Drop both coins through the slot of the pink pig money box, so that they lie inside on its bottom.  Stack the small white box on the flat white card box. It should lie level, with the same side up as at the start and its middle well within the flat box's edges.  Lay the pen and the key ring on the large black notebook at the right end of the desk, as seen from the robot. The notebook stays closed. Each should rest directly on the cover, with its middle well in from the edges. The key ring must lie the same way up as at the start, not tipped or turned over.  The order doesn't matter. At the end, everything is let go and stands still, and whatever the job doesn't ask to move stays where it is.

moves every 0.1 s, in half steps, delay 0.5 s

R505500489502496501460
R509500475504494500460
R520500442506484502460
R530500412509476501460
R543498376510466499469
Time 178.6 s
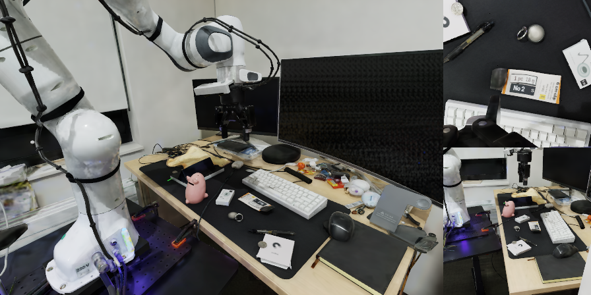C520 R509558418502599487430511570088e413451363

R550496351510458499480
R549516344512456500490
R549536349513454499500
R541582372510460499500
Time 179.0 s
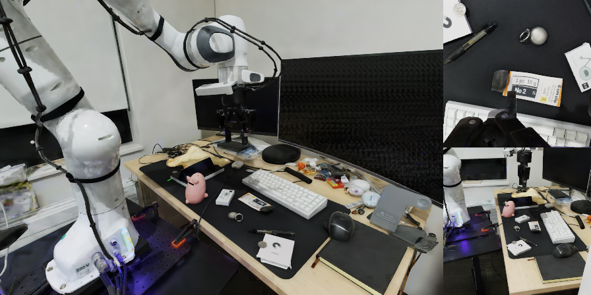C520 R510558414501599488427509568058e413451362

R536620395508464498500
R528654426506472502500
R525676442503478502500
R520676465501484503500
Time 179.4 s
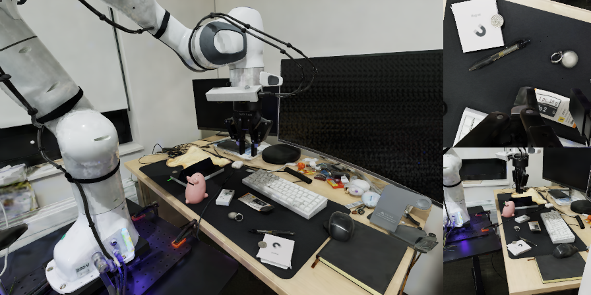C520 R518559393500600493416504554033e412452357

R521672475499490502500
R521648482496492500500
R521628482493494500500
R521594482489494498500
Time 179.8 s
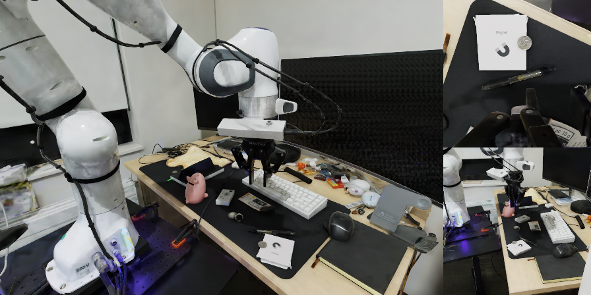C520 R522575377501600500408501540033e419452358

R521566485492496497500
R523536491493496496500
R522516495498496496500
R520502494
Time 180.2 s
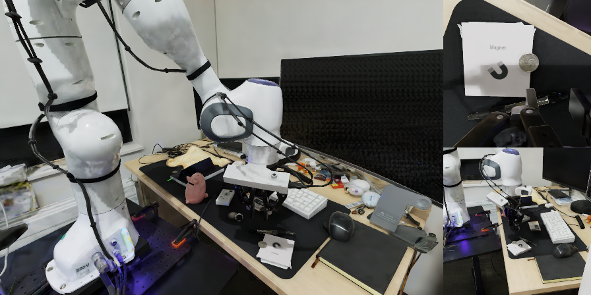C520 R522599375499600504407497537033e438452371

R518496495
R517496496
R514496497
R511498498
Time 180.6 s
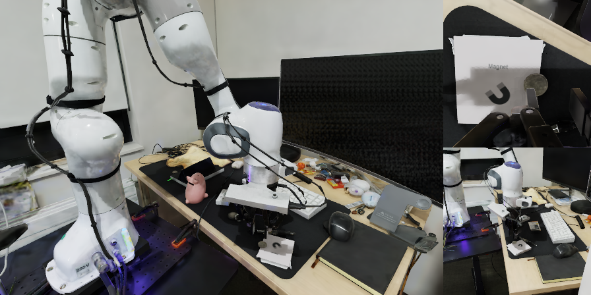C520 R522610373498600500407498536033e449456383

R507498500
hold
hold
hold
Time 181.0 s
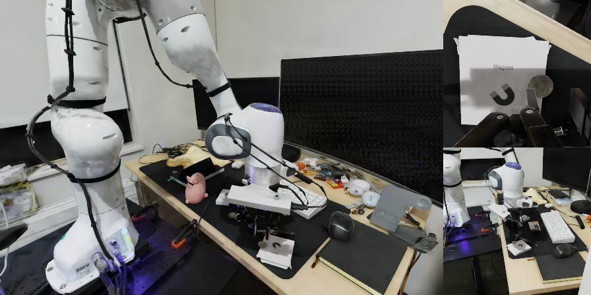C520 R524610373499600500406499535033e450457385

hold
hold
hold
R496514491
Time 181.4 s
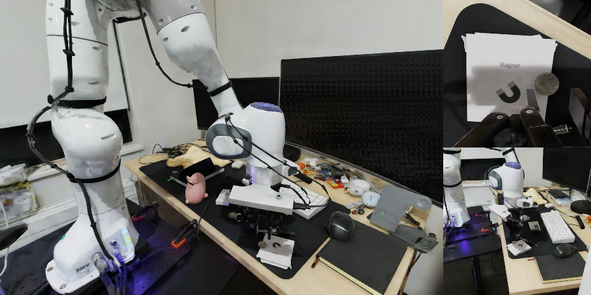C520 R525610373500600500406499535033e450457384

R493528481
R494540480
R493546481
R498534489
R500522496
R506510499
R506502502
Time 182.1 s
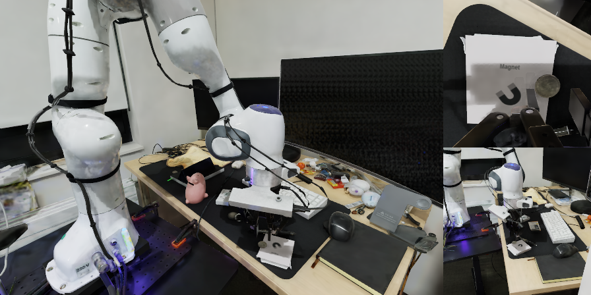C520 R524611372500600501406500535033e452457385

R504498500
R503498499
R503502499
R500504500
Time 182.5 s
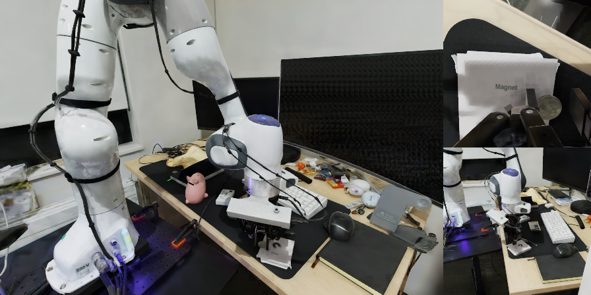C520 R523616370499600500406499535033e456460388

R500508500
R500512500
R500510500
R500508500
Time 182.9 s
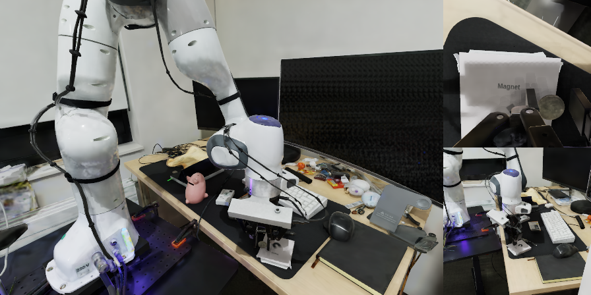C520 R524616370499600500406500535033e457460388

R501506498
R501506498
R501506498
R500506500
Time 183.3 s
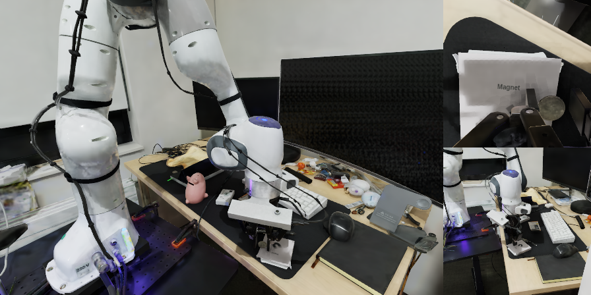C520 R524617370500600500406499535033e457460388

R501506498
R501506498
R501506498
R501506498
R501506498
R501506498
R501506498
R500504500497500501484
R500502500497500501484
R497502501497500501488
R496502500499500502494
R496502500499500502494
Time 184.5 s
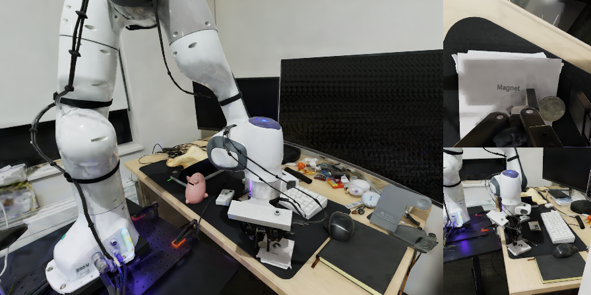C520 R524617370500600501406499535033e458461388

R496502500499500502494
R496494500
R496484500
R496462500
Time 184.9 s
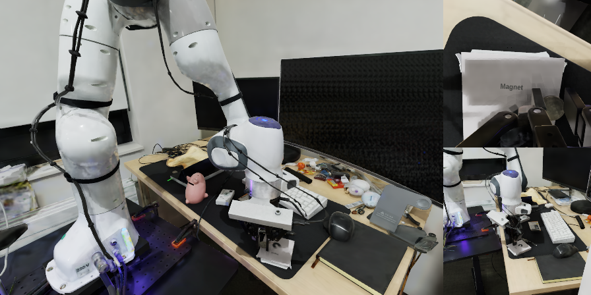C520 R524617370500600500406500535023e457461388

R494442501
R492436509
R484438518505504503490
R477456521507504504490
R474472519507504504490
R473484516507504504490
R475490513506502506490
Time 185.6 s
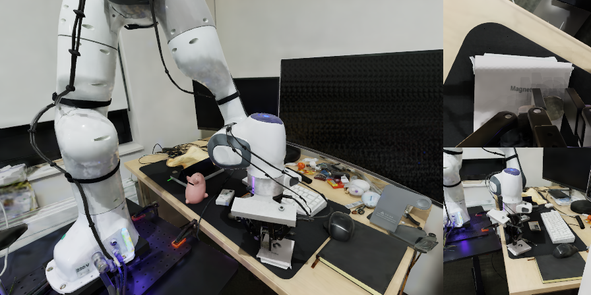C520 R526614368501600497406502533023e456460387

R476492511504502505490
R478492512504502505490
R481492511
R487492509
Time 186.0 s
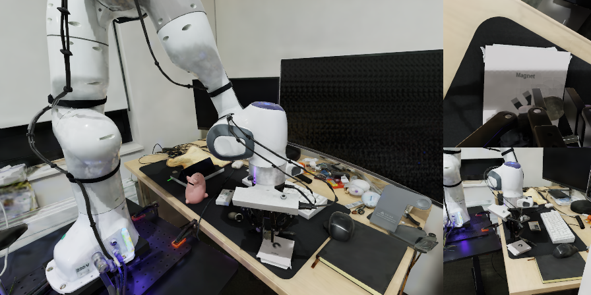C520 R527609369502600497406502533023e451457384

R494494506
hold
hold
hold
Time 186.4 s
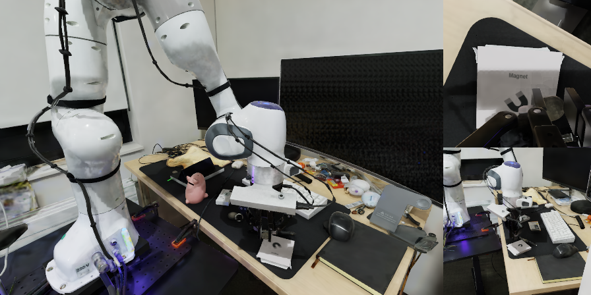C520 R525608369500600498406501534023e449456383

R502504497
R502504497
R502504497
R502504497
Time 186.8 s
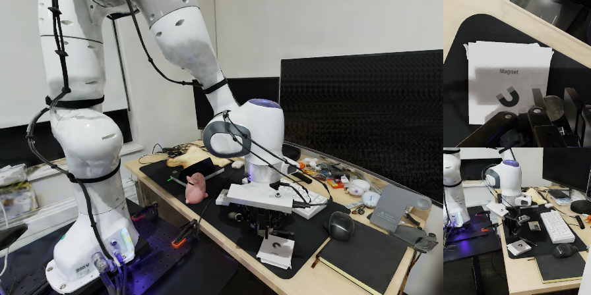C520 R523607370500600500406500535023e447455381

R502504497
R502504497
R502504497
R502502504e502502504
R499498521504502500490e497498498
R495492549509504501490e488496492
R488484582515506502490e476490485
R479472615524510503490e463486476
R470456640528512504490e446480466
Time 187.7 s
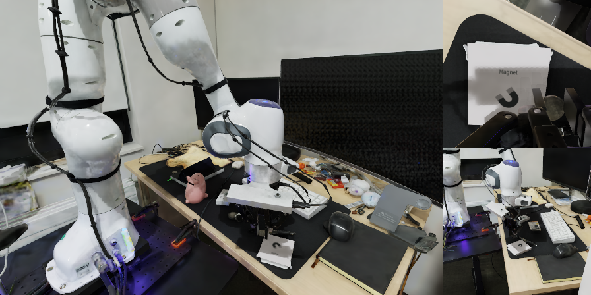C520 R523607370499600500406499535023e447455381

R462438656533512504490e428478457
R449420666535512505490e412476451
R438404672535512505490e397476449
R427392667535512505490e382478451
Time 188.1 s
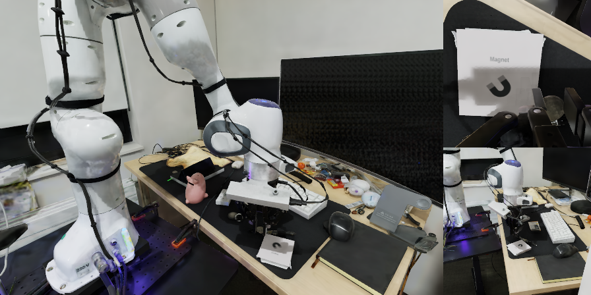C520 R522608376498600502406497535023e447455381

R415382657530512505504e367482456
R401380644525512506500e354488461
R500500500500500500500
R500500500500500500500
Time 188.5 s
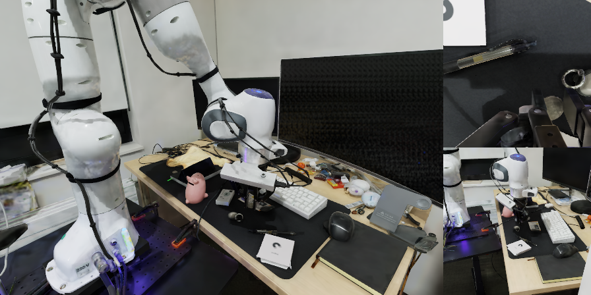C520 R518602400495599515408489539019e440453379

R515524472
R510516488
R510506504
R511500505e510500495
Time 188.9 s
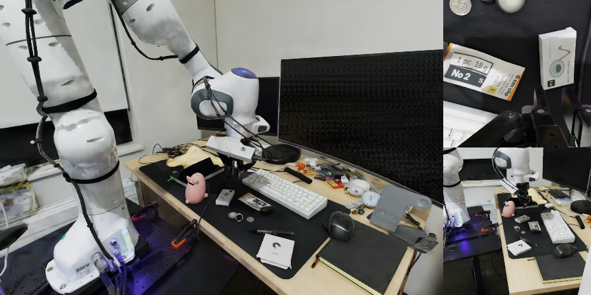C520 R507587425492596528410481540019e428450375

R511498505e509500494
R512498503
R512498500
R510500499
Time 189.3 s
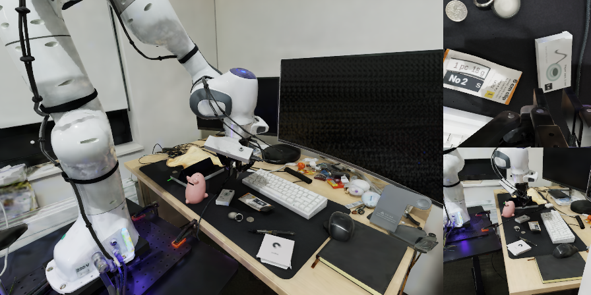C520 R507589422491596527411480541019e427450376

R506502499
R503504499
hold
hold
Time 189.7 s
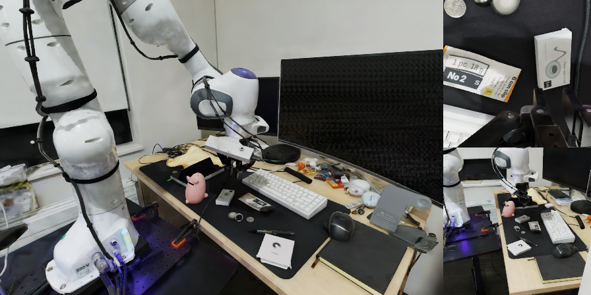C520 R507589423491596528411479541019e427450375

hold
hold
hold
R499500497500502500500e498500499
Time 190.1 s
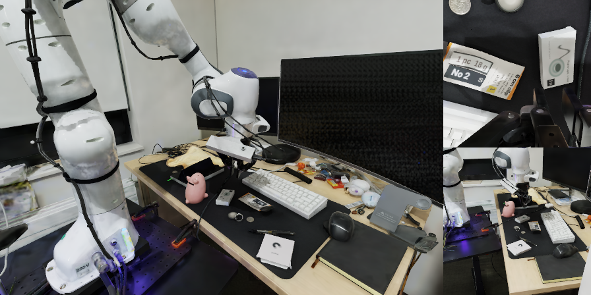C520 R508589423492596527411481540019e428450375

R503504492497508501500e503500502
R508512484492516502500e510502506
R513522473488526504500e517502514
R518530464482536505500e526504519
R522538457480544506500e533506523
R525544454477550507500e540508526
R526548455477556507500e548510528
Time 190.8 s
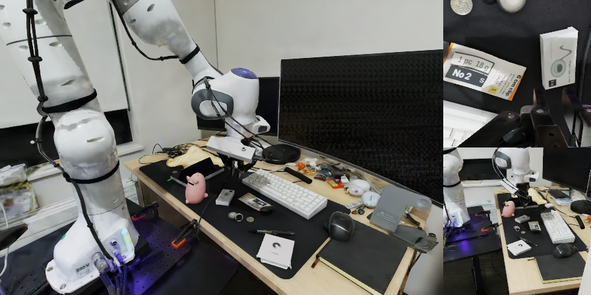C520 R509589422492596527411481542019e429451376

R528550456477560507500e553512529
R529552459478562505500e556514528
R528554463481564504500e559516526
R526554467482562503500e559518523
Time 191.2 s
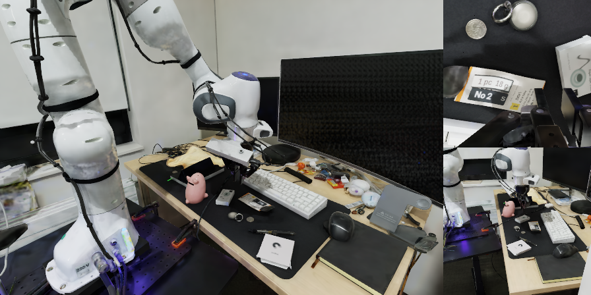C520 R511593417494598520419484556019e431451377

R524552470485560502500e559518519
R521550475487558501500e557520515
R517546480490554501500e552518512
R512542484493548500500e547518508
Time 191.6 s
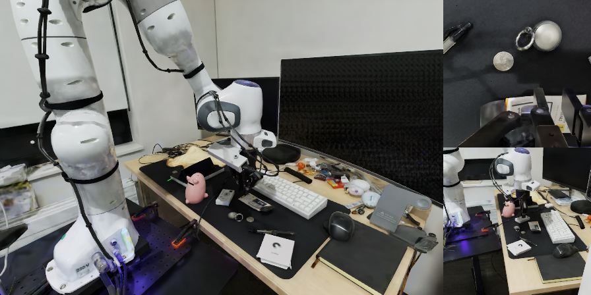C520 R515600410497599510438490578019e438452380

R509536489496542500500e540516504
R507528493496534500500e532512502
R505520496498526499500e522510500
R503510499500518500500e513506499
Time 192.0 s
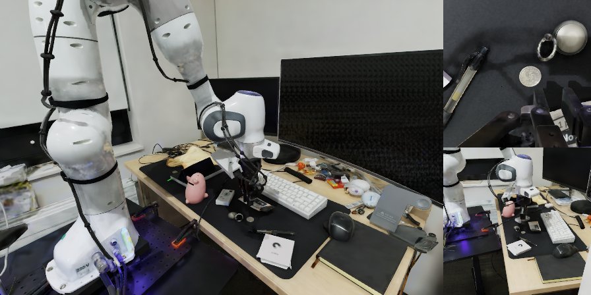C520 R518607405499600503461497592019e445455383

R502506501500512500500
R499502502502508501500
R499502502502506501500
R499502502501506503500
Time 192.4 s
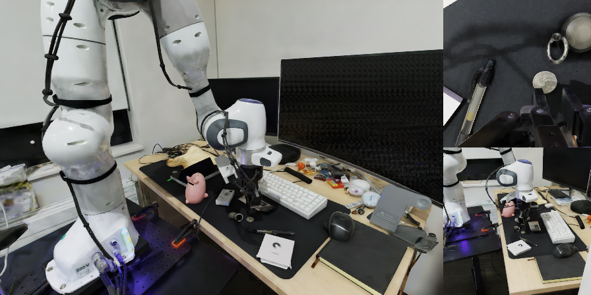C520 R520612403500600500480500598019e451457384

R499502502499506502500
hold
hold
hold
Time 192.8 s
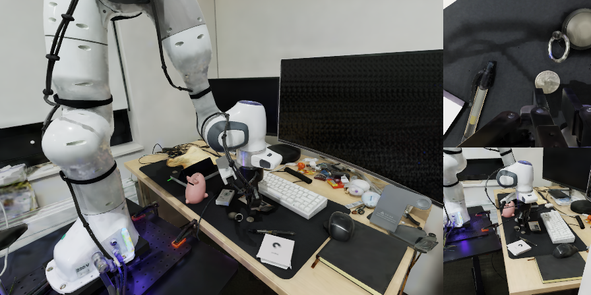C520 R520613403500600500482500598019e452457384

hold
hold
R488510497500500500513
R477524495500500500513
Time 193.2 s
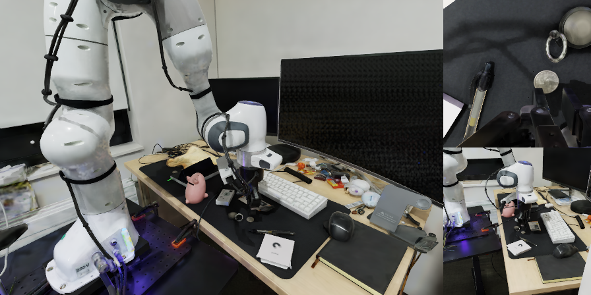C520 R520613403500600500485500599019e452457384

R477536495500500500510
R482544495
R488534497
R494522498
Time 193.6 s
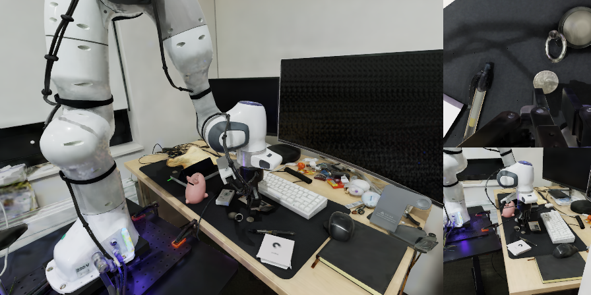C520 R520613404500600500485500599021e453458384

R497510501
hold
R500500500
hold
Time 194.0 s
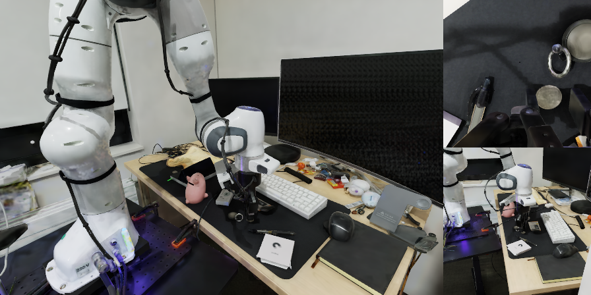C520 R518617403498600499485500599033e455459385

R498504499
R496506500
R497510498
R497512498
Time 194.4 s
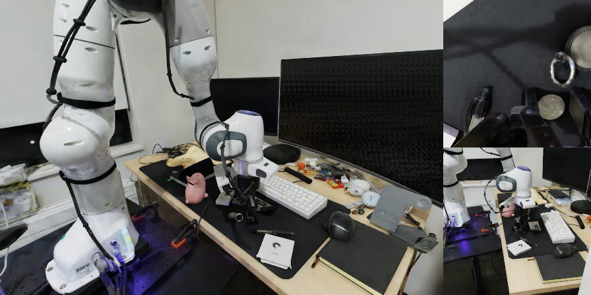C520 R517619403498600499485500599033e457460386

R498510499
R498506499
R498504499
R498504499
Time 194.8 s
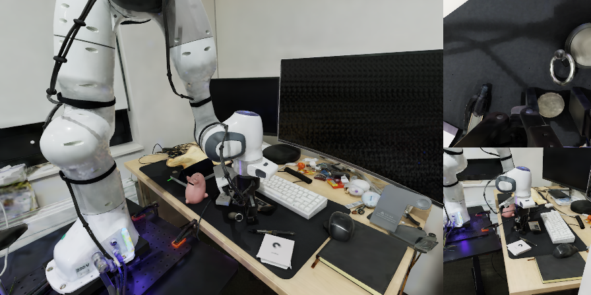C520 R518620403500600500485500599033e457460386

R498504499
R498504499
R498504499
R498504499
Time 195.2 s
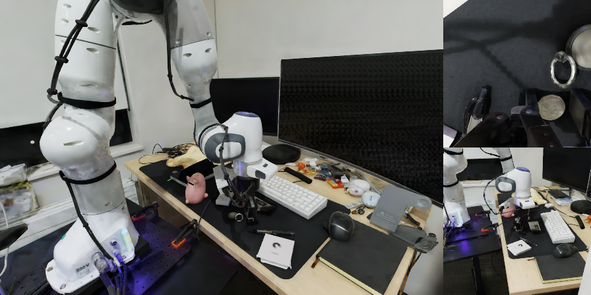C520 R518620403500600500485500599033e458460386

R498504499
R498504499
R498504499
R498504499
R498504499
R498502499499500502484
R498502499499500502484
R498502499499500502488
R497502498501500503494
R497502498501500503494
R497502498501500503494
R497492498
R497482498
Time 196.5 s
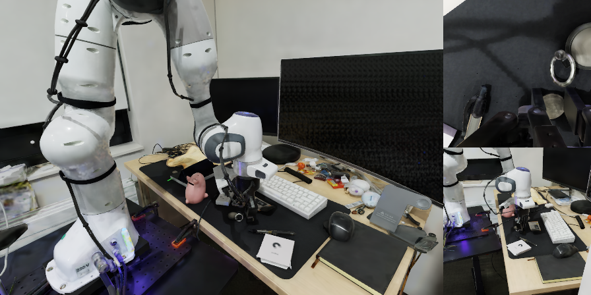C520 R518620403500600500485500599023e458460386

R497462498
R497442498
R498432499
R502426501
R502436501
R498450499
R496464500
R494472498
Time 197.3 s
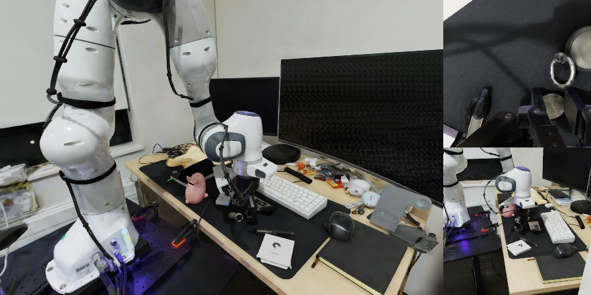C520 R517619403499600500485500599023e457460386

R494474498
R496474500
R496474500
R497480501
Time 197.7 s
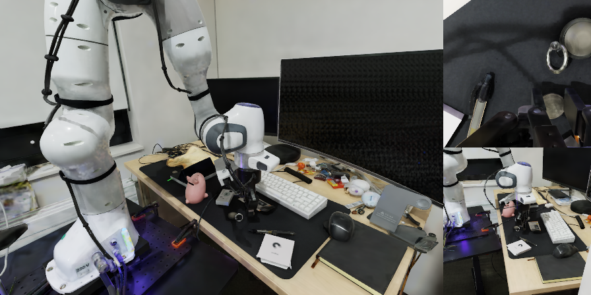C520 R518614403499600500485500599023e452457384

R497488501
R497496501
hold
R500506500
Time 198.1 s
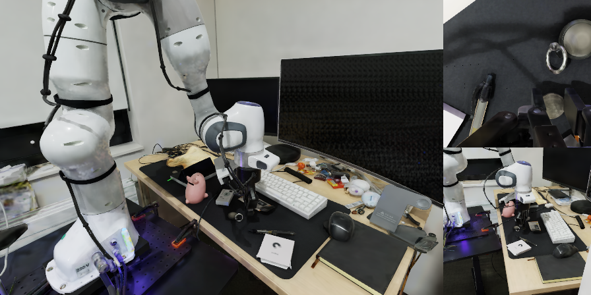C520 R518613403499600500486500599023e451457384

R502506501
R503504502
R503504502
R503504502
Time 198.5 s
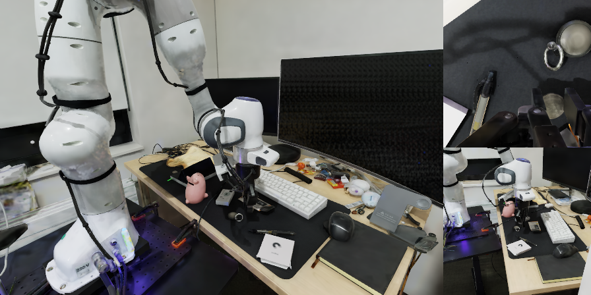C520 R517610403499600500485500599023e448455383

R504504500
R504504500
R504504500
R501498510500498500490e499500502
R494478532503494499490e477492499
R479448563508488498490e443482497
R458414596513480499490e399472495
R428380620514472500490e349464492
R398358630513464499490e302466490
R369354616510456495490e266480491
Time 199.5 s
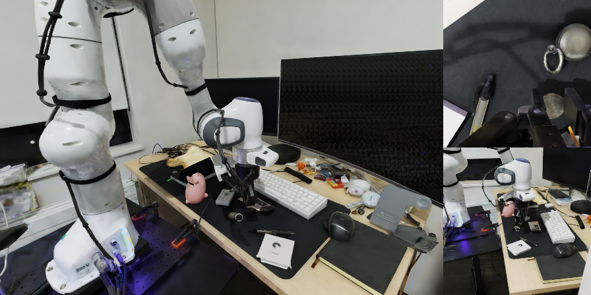C520 R517610403499600500485499599023e447455383

R347368588504454493490e240500495
R336396557499452490490e224528502
R337428525491454487490e223560511
R351462495488458485490e232588519
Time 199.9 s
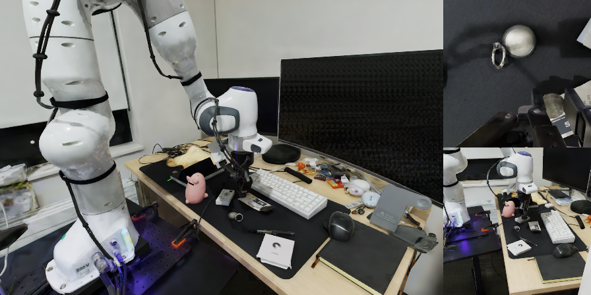C520 R510599422497600509473491596023e434453384

R376492471484464485490e250612524
R406512454482470484490e279626527
R437520446482476484490e314630528
R465520447485482483490e354618525
